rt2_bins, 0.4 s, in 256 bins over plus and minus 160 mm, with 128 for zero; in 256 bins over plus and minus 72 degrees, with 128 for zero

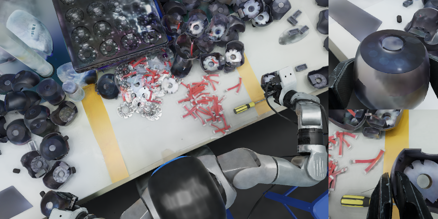R 150 -399 90, 68 9 -73, -6 -98 -19, 6. L 129 377 89, 67 62 -41, 68 -73 0, 71. Camera 102 8 958, 15 -8 -99, -47 -88 0

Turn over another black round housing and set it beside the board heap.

0 118 92 108 122 130 119 255 128 128 128 128 128 128 70
